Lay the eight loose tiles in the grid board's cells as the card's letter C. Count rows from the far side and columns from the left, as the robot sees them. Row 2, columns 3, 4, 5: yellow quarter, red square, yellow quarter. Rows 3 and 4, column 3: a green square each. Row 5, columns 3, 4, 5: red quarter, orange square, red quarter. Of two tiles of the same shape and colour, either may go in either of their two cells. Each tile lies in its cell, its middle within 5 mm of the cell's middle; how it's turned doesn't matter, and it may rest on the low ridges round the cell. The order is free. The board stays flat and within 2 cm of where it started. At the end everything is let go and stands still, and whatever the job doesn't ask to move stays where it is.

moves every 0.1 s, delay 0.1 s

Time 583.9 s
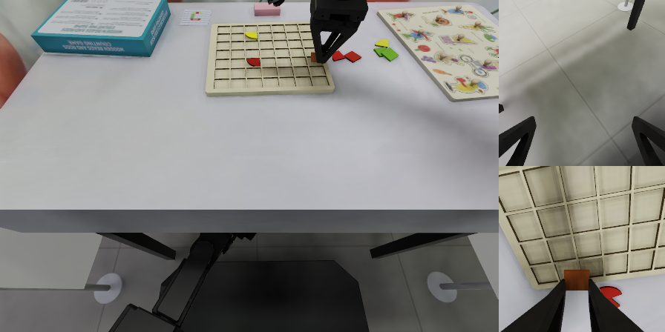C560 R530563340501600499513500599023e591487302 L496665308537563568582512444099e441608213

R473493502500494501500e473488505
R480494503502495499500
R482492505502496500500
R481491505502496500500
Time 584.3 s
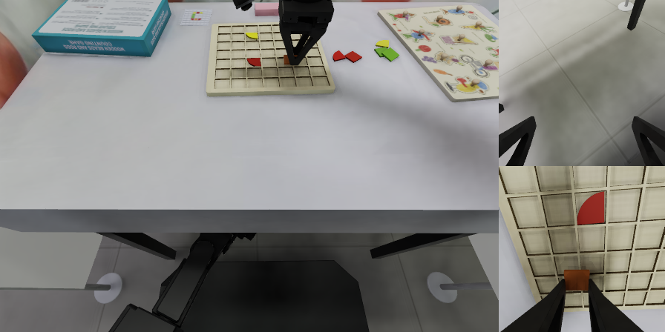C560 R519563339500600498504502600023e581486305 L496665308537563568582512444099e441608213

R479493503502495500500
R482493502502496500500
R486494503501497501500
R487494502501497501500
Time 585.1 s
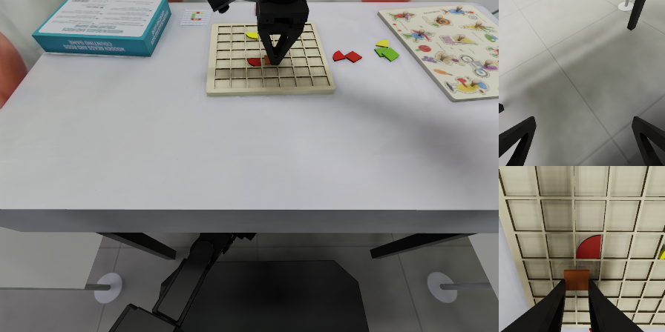C560 R511564340499600498498502600023e573486307 L496665308537563568582512444099e441608213

R498496505
R498497503
R497497501
R497497501
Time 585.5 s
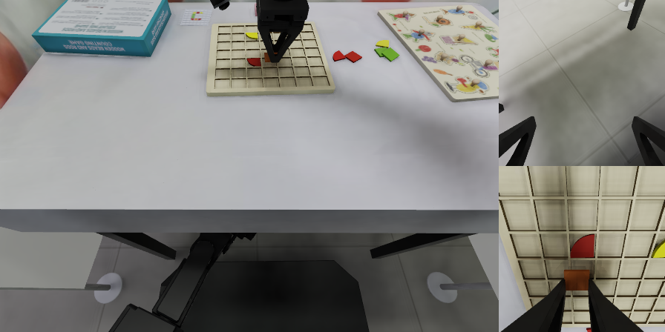C560 R511564342499600499498501600023e573486307 L496665308537563568582512444099e441608213

R497497501
R497497501
R498497501
R500496501
R501497501
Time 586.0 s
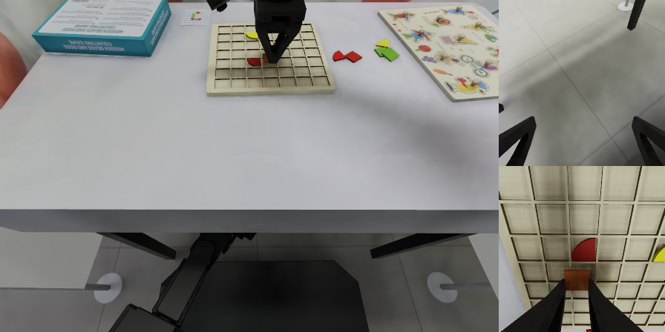C560 R510564341500600499498501600023e572486307 L496665308537563568582512444099e441608213

R500497501
R500497501
R500498501
R500498501
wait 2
R500502502
R500505503
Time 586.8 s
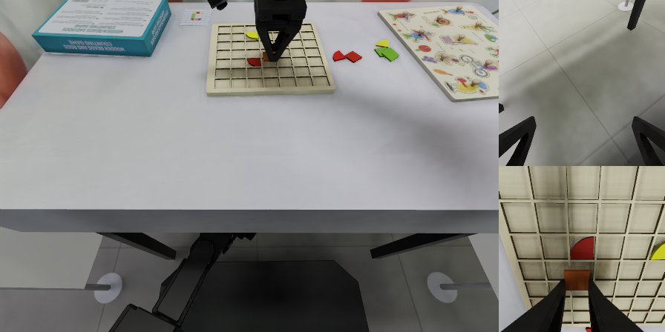C560 R510564342500600500497500600023e572486307 L496665308537563568582512444099e441608213

R500506503
R500508501
R500511501
R500511499
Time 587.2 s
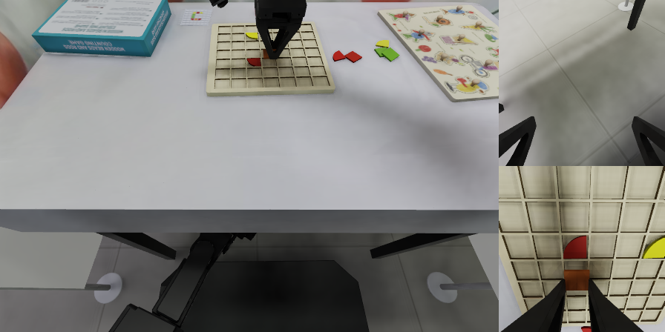C560 R510564344500600501497499600023e572486307 L496665308537563568582512444099e441608213

R500510497
R499507497
R499506497
R499506497
R499506497
R500505498
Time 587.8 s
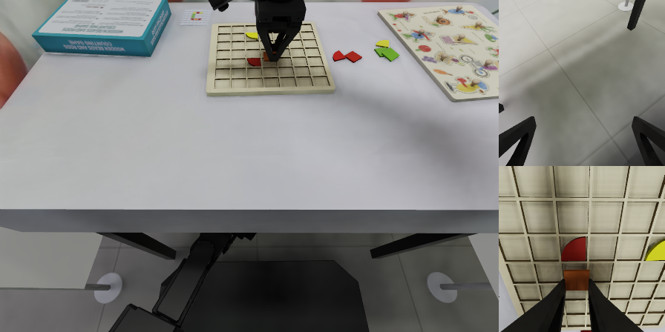C560 R510565344500600501498499600023e571487308 L496665308537563568582512444099e441608213

R500503499
hold
hold
hold
R500500500500501500514
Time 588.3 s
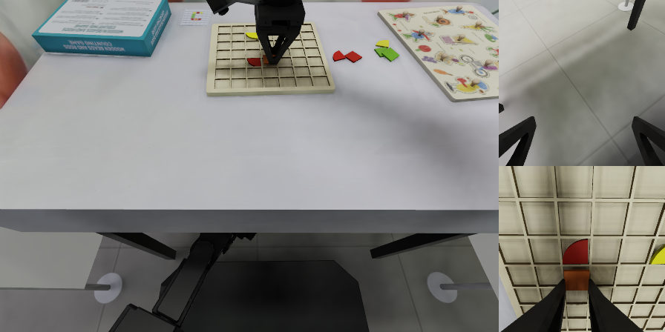C560 R510566343500600500498500600023e571487308 L496665308537563568582512444099e441608213

R500500500500501500507
hold
hold
hold
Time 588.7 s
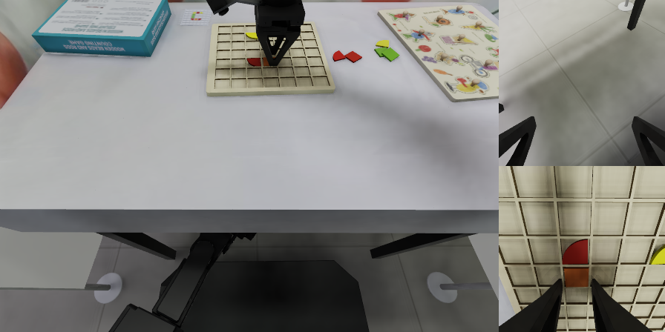C560 R510566343500600500498500600030e571487308 L496665308537563568582512444099e441608213

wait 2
R500492499
R500483499
R513482502500506501515
R528482506502512501515
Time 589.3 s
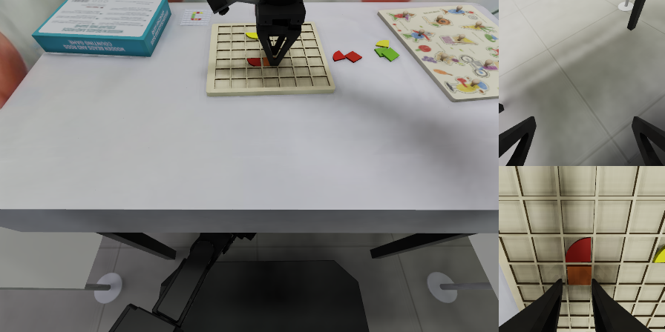C560 R511565343500600499499501600033e572487307 L496665308537563568582512444099e441608213

R527488504501510501509
R533494502500510500500
R534497501500512500500
R528495499500509500500
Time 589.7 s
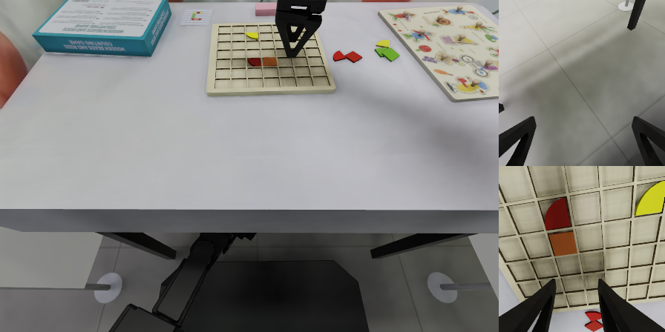C560 R520563345500600500515500599044e579485305 L496665308537563568582512444099e441608213

R531495501500510501500
R529496501500511501500e527502490
R528497500500510501500e526504491
R523498501500508502500
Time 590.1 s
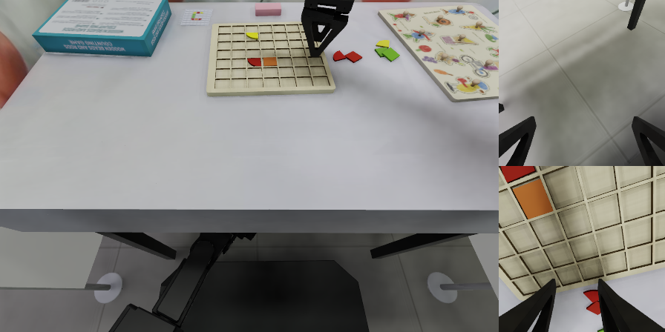C560 R532563347501600500530499595044e587485302 L496665308537563568582512444099e441608213

R516500499500506501500
R514501498500506501500
R514502497499505501500
R513502498499504501500
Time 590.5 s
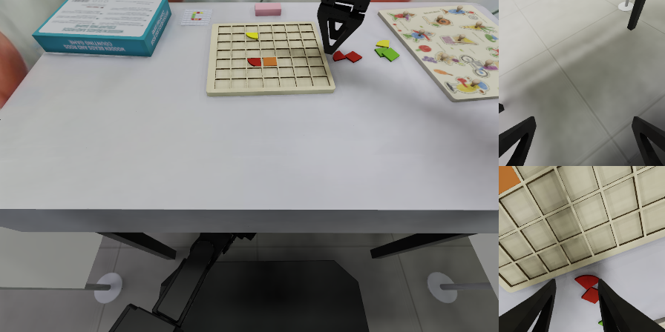C560 R538563348501600501539499592044e593485300 L496665308537563568582512444099e441608213

R511502498499503501500
R510502497499503501500
R508504499
R505507500
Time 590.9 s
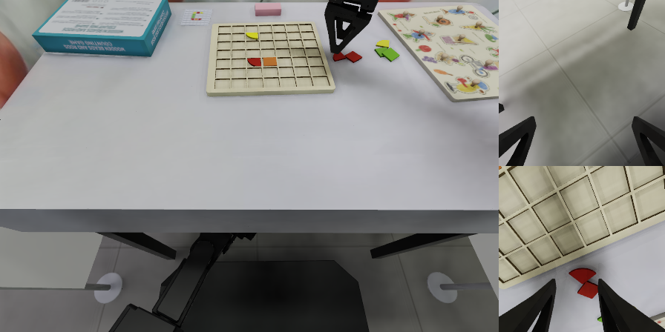C560 R541563349500600501542499591044e595486299 L496665308537563568582512444099e441608213

R504508501
R504505501
R504501502e504505500
R504499503e505504499
